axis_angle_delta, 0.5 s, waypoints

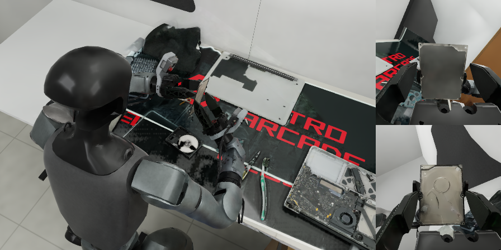R 296 -83 189, 33 75 58, 86 1 -51, 71. L 305 -64 210, 12 -97 21, -86 0 51, 81. Camera -205 -305 864, 50 26 -82, 47 -88 0

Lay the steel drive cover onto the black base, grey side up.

right position: 0.0 0.0 0.0; gripper: 6.1
left position: 0.2 -0.2 -0.1; rotation: 0.81 -0.58 0.00 1.1; gripper: 7.3
